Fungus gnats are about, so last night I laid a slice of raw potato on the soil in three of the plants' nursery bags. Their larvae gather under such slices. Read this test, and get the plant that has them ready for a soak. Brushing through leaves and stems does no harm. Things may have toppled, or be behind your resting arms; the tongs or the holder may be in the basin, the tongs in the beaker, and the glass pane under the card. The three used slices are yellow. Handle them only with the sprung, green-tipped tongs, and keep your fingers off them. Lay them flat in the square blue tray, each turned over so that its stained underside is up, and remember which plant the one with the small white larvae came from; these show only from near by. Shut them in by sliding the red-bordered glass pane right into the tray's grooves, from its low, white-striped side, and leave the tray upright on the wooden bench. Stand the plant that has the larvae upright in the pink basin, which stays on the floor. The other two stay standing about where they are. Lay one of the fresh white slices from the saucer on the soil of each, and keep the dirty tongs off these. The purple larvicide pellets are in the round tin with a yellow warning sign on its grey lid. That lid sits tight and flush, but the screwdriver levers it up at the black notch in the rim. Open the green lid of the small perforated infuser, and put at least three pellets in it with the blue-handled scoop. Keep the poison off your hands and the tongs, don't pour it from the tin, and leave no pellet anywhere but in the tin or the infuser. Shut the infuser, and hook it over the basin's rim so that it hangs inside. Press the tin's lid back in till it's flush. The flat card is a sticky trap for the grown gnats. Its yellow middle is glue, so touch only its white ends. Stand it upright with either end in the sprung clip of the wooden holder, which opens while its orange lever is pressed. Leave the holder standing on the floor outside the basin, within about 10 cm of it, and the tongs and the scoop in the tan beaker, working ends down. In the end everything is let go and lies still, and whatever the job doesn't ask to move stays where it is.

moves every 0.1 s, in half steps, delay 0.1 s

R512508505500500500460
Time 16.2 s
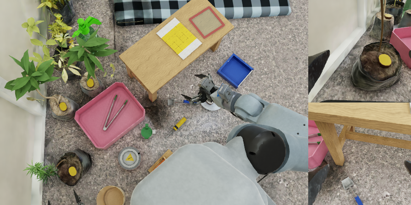C575 R536807351435559547557497582102e642713264 L411809241460528587591499542102e505735138

R525516510498502499460
R545532521497504497460
R556538526497504497461
R555536524497504497473
R555536527498504499484
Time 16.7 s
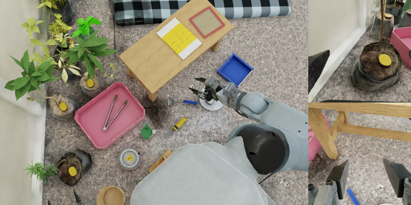C575 R544813354436561547558498581044e642713265 L411809241460528587591499542102e505735138

R557538529498504499500
R560540528498506496500
R558538530498506496500
R558538530
R558538530497504497500
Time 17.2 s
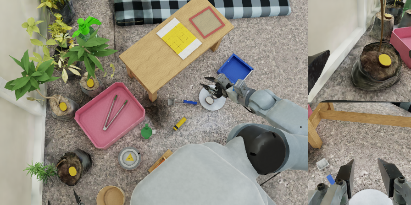C575 R557822360438562548561498579035e641715266 L411809241460528587591499542102e505735138

R561542527497506497500
R558542527497506497500
R558542524497506497500
R558538527
R560540528497504497500
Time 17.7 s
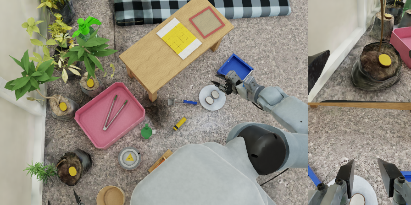C575 R570831366441564549564499577035e639719270 L411809241460528587591499542102e505735138

R560540528495506496500
R552534525497504497500
R543530520498504499500
R537524518
R528520513
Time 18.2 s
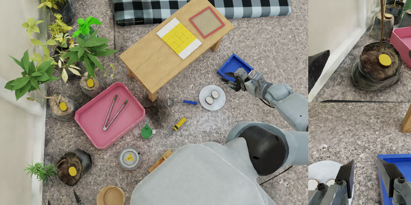C575 R583839372444566550566500575035e637723274 L411809241460528587591499542102e505735138

R524516512498502499500
R518512510
R514508509
R513508506
R513508506500502500500
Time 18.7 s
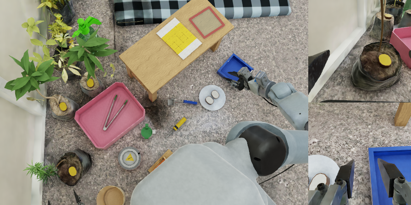C575 R587843374444567550567500574035e636725276 L411809241460528587591499542102e505735138

R512508507
R511508506
R507506504
R504502501
hold
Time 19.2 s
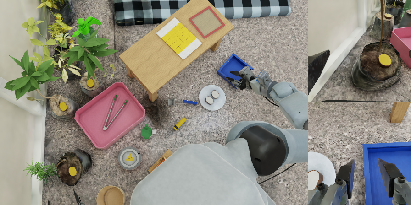C575 R590844375445567550567500574035e635726277 L411809241460528587591499542102e505735138

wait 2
R500510500
R503520500
R503532497
R503536497
R503534497
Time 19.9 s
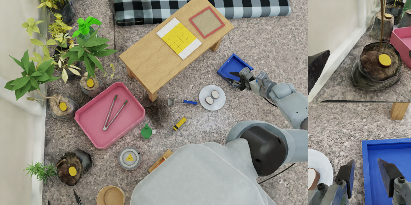C575 R590849375445567550567500574035e632730278 L411809241460528587591499542102e505735138

R503522500
R501518498
R500518500
R498518499
R501518498
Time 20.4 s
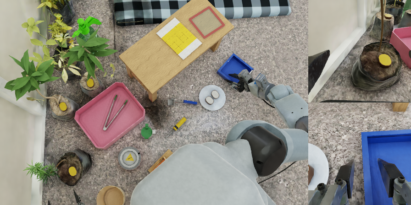C575 R590854375445567550567500574035e629734279 L411809241460528587591499542102e505735138

R501514498
R500514497
R498514499
R498510499
R500506500
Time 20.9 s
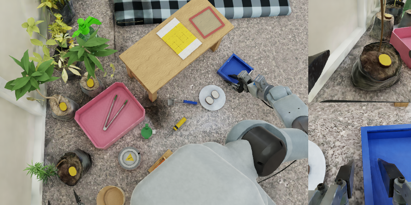C575 R590856375445567550568500574035e627736280 L411809241460528587591499542102e505735138

R498502499
hold
hold
hold
R500502497498498499466
R498500499498498499466
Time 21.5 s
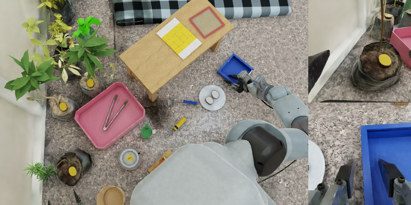C575 R590857375445567550567500574024e627736281 L411809241460528587591499542102e505735138

R500500500500498500477
R500498503500500500492
R503500503501500498492
R502500501501500498492
hold
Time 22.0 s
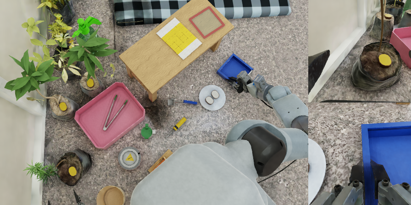C575 R590857375445567550567500574009e627736281 L411809241460528587591499542102e505735138

hold
R500492500
R500484500
R497464500
R494450498
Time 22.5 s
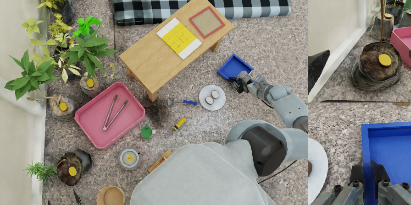C575 R590854374445568549567500574009e630732279 L411809241460528587591499542102e505735138

R480430486
R471418476
R454408465500496503492
R445404460
R441404459
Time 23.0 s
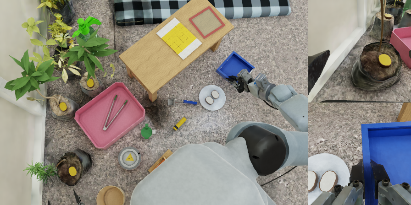C575 R585838369445568549567500574009e639719272 L411809241460528587591499542102e505735138

R438404459502496501492
R435406462
R434406461502496501492
R431408461
R428410464500496503492
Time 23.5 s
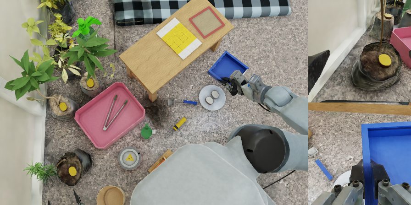C575 R569814358444568548565499576009e645703264 L411809241460528587591499542102e505735138

R425412469
R422412472502496501492
R416418473
R414420476502496501492
R410430480
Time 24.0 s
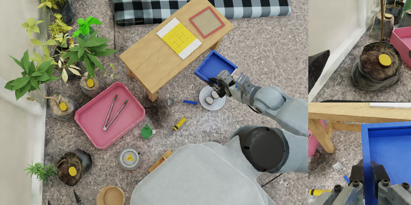C575 R550795351443568546563500578009e646697261 L411809241460528587591499542102e505735138

R405434487500496503492
R408448492502494504492
R414460497503496503492
R430472500
R425476503500496503492
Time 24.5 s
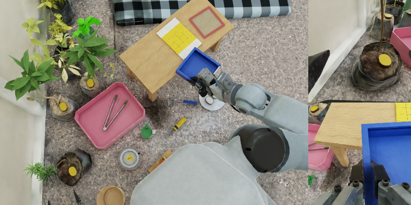C575 R531784349442568545561500579009e645701268 L411809241460528587591499542102e505735138

R423482509
R424484510502496501492e486528589
R423490512e481522601
R422498513502494501492
R429502514
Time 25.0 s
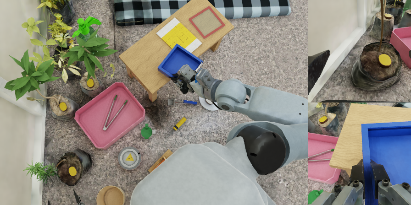C575 R513782351440568543559500581009e641710287 L411809241460528587591499542102e505735138

R434508523
R432514527502498501492e456530588
R437514526e459518585
R451518525
R460524517500498500492
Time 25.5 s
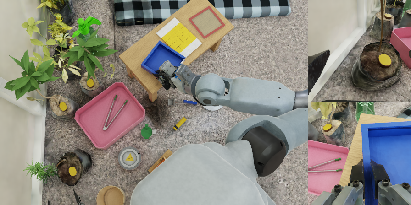C575 R498786356439567542557500582009e632718303 L411809241460528587591499542102e505735138

R469522516e473520530
R474516515e479506535
R484516513
R490516510
R492516506
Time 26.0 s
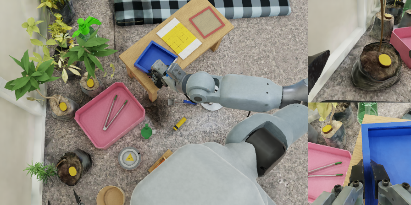C575 R493790358439568542557500582009e627722309 L411809241460528587591499542102e505735138

R493514505e493492521
R493512505e495486525
R498512506
R499512504
R500508503
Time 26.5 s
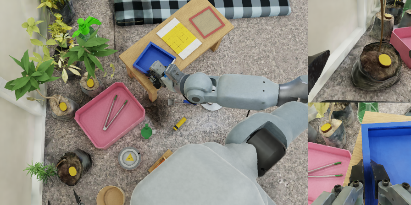C575 R492794359439568542557500582009e625722311 L411809241460528587591499542102e505735138

hold
hold
R497498503
R497498503
hold
hold
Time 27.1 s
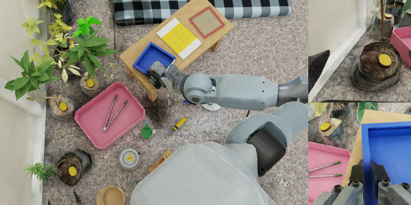C575 R492794359439567542557500582009e625723311 L411809241460528587591499542102e505735138

hold
R500502500
R500506500
R500512500
R500514500e500492510
R500514500e498490512
R502514501
R503512500
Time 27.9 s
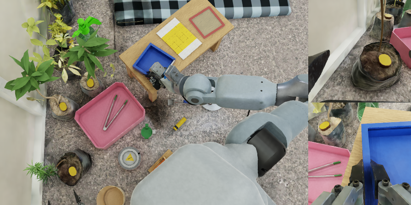C575 R491797359439567542557500582009e624723312 L411809241460528587591499542102e505735138

R503512500
R500500500
R500500500500500500492
hold
hold
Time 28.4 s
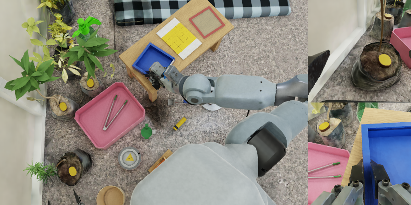C575 R491797360439567543557500582009e624723313 L411809241460528587591499542102e505735138

R503504497
R501502498
hold
hold
hold
R500500500500500500524 L507506516497504500460
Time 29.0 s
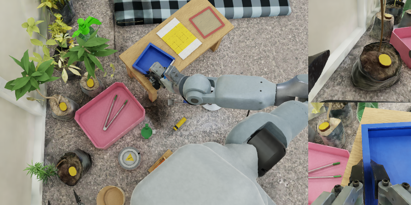C575 R491797359439567543557500582009e624723312 L411809241460528587591499542102e504735138

R500500500500500500524 L514512530494508501460
R500500500500500500520 L522516552493512499460e464504491
R500500500500500500506 L526520563492516501480e454508490
L535520570492518501492
L521510543494510501500
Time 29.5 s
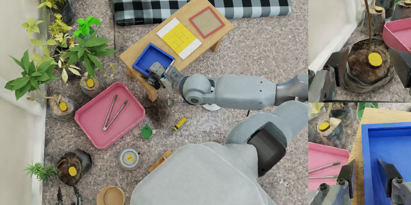C575 R491797359439567543557500582031e624723313 L416814250468534588594502533054e499737138

R501494498e501486511 L518510544494510501500
R503486500e503480515 L522520555492514501500
R501480498 L530520571493518499500e456524513
R498484496 L521512551494512501500e464516509
R502474494 L520514548494512501500
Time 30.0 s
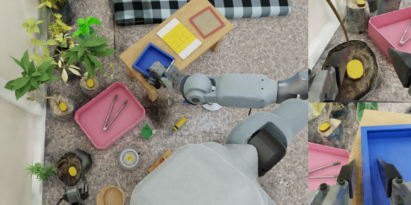C575 R492795359439567543557500582031e625720314 L422818263478540589597503522054e492741141

R508462491 L528522557493516499500
R507454488 L529522568492520501500
R503468490 L522516546494514501500
R510482475498496499500 L522516546494512501500
R519490458498494496500e514452511 L528526554493516499500
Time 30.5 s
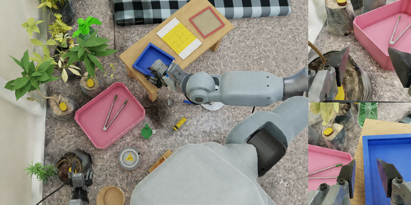C575 R493787357439567542556500583031e627713316 L428824276490546588599505509054e484747146

R525490448498494496500 L532522568493518499500
R516494459 L520518548494512501500
R524508452497494497500 L523516547494514501500
R533514444497492497500 L528526554493518499500
R542520433497490495500 L531524567493518499500
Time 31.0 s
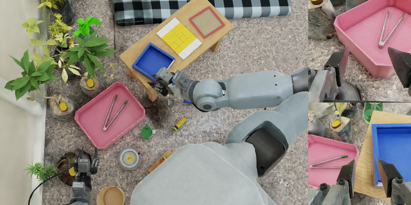C575 R498786348438568539553499585031e630703318 L434828288500551586600505497054e478753154

R529516449498492496500 L520518545494512501500
R534518455498492496500 L523516547496514499500
R544520456498492496500 L528524554493518499500
R553526448495490493500 L529524568494518501500
R537520461497492495500 L522518549497512500500
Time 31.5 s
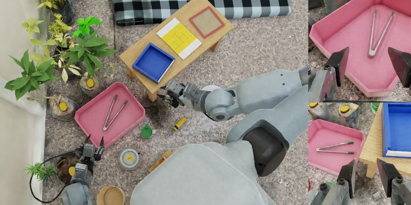C575 R508790336437570534547499588031e630688323 L440833302512556582598504482054e470758165

R540522471497492495500 L523520545496514499500
R548526470498492496500 L528526551494518498500
R561534470498492493500 L531524567494518498500
R547528477497494495500 L520520548496512499500
R551528488497494495500 L520520545496514499500
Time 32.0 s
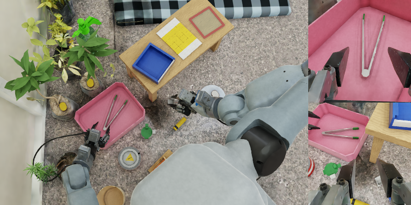C575 R519795328437573528540499592031e626676329 L447838317524558578595502469054e463762181

R562532491498492496500 L525526552494518501500
R574542491498490493500 L529524565496518499500
R552530494499494494500 L520516542497512500500
R551528504499494494500 L511514522497508500500e473496530
R557532506498492496500 L510514516497506500500e472494524
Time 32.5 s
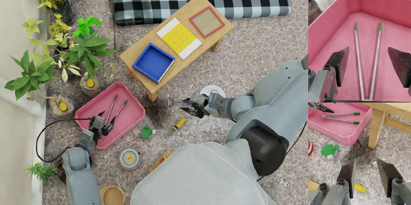C575 R530802327437574523534500594031e622670332 L452843327533561572591501458054e458763194

R576542511499492494500 L509512523497508500500
R553530508 L507506516
R546526510498496496500e490496510 L504502508
R541522510498494499500e490496510
R546526517501496496500
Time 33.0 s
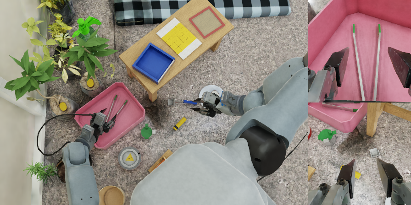C575 R542808328437575519529500596031e620668334 L453844330535562570589500455054e454763198

R538522513 Le484494497
R528516510500498497500 Le481494498
R523514503 L497504497
R519510505498498499500
R517508504
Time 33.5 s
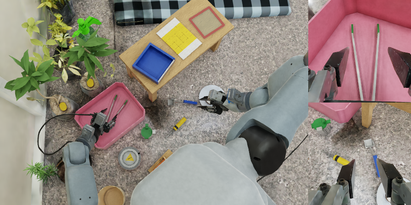C575 R549812331438577516526500597031e619669334 L453845330536562570589500455054e452762198

R518508507
R516510506
R516510506498498499500
R515508504 Le484494497
R509504505 Le484494497
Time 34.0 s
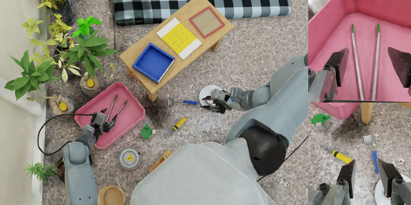C575 R552814332438577515524501597031e620669334 L454844330536561570589500455054e452762198

R503502503
hold
hold
hold
L501508498
L500518500
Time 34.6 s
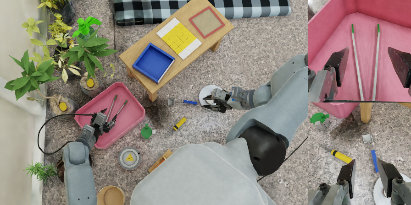C575 R553814332438577515524501597031e620669334 L454845330536561570589500455054e450761198

L498532499500498500500
L500534500
L501534498
L500522500
L499518502
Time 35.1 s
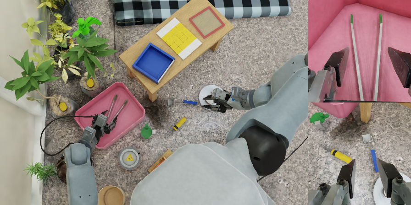C575 R553814332438577515524501597031e620669334 L453851330535561571589500455054e451762201

L499516502e489496507
L500516500e486496507
L500516497499498502500
L497516497
L498514499
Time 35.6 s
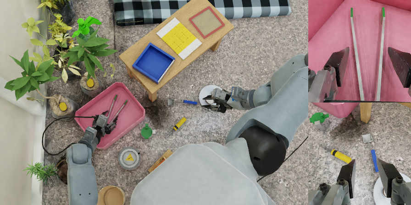C575 R553814332438577515524501597031e620669334 L453855330534562571590501456054e450761203

L503512500
L499506502
Le489496504
Le489496504
hold
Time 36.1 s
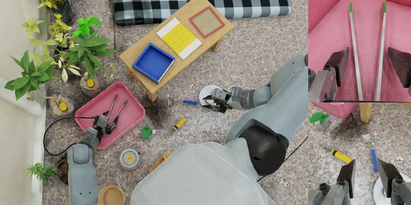C575 R553814332438577515524501597031e620669334 L454857330534562571590500456054e450761204

hold
hold
L500500500500500500479
L500500500500500500479
L500500500500500500485
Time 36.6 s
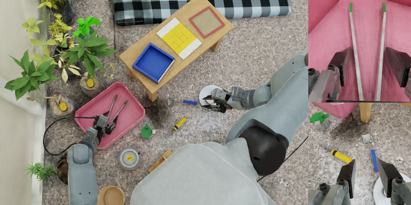C575 R553814332438577515524501597031e620669334 L454857330534562571590500456043e449761204

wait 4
L500500500500500500507
hold
hold
hold
L500486500
L500474500
L503444503
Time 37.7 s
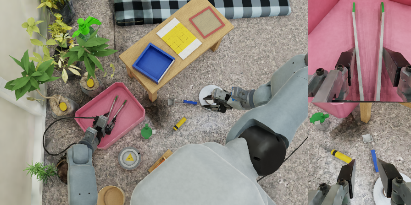C575 R553814332438577515524501597031e620669334 L453856329534562571590500457036e449761202

L505420504
L501408493501498498500
L498408480501494498500
L493432458498488499500
L488450449497484500500
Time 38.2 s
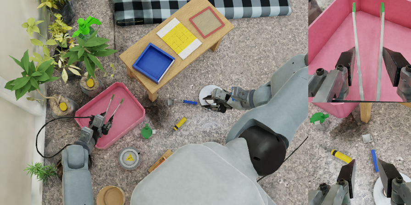C575 R553814332438577515524501597031e620669334 L451839325531564571592499460036e447759190

L486460439494484501500
L493470461497490500500
L492474465500490500500
L489476457498486499500
L482478444496484499500
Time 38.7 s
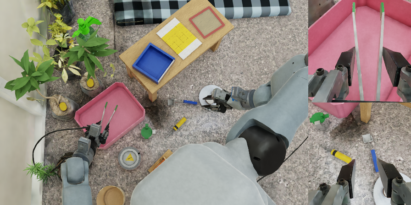C575 R553814332438577515524501597031e620669334 L447833313522566571596498472036e449756175

L485474446496484499500
L483474442496482502500
L481474435496480502500
L482476431496480499500
L488480451498486499500
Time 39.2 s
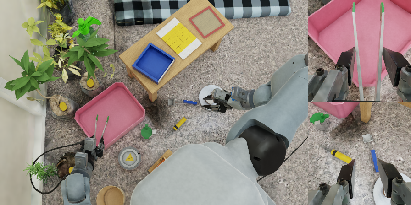C575 R553814332438577515524501597031e620669334 L442828298510570571599498489036e454752160

L485482452499486502500
L480482442497482500500
L479482431496480499500
L485484452497486500500
L485486452499484502500
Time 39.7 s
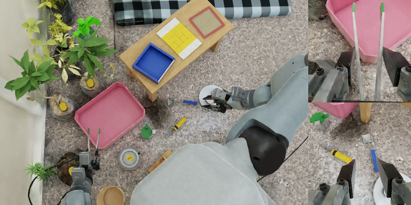C575 R553814332438577515524501597031e620669334 L437825282499573569600498504036e462745146

L481486441499480502500
L480488429498480499500e529458449
L487488453500486500500e512466463
L483490452499486502500
L483488442500482500500
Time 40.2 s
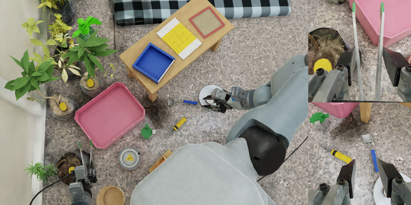C575 R553814332438577515524501597031e620669334 L432823270489573567598498518036e468738138

L476492428499478502500
L485494452499484502500
L487494456500486500500
L484492456502486501500e522470477
L484496453500486503500e521470478
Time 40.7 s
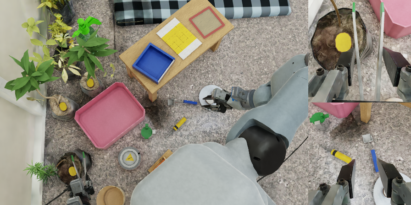C575 R553814332438577515524501597031e620669334 L428821257478574564594499533036e476731131

L491496464500490500500
L492496472500492500500
L491496480502494501500
L496496483502494501500
L496498483
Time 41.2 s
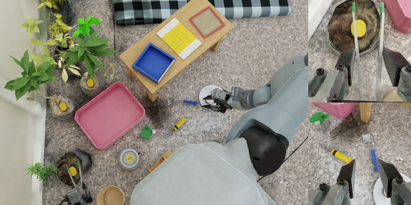C575 R553814332438577515524501597031e620669334 L425821249473573562592500540036e480726128

L496496486500494500500
L495496488
L497496487500496500500
L495496488500496500500
L497496495
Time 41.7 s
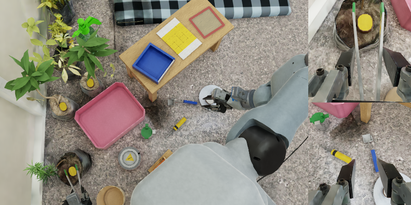C575 R553814332438577515524501597031e620669334 L424821245470574561590500544036e482725127

L497496500
L499496502
L499496502
hold
hold
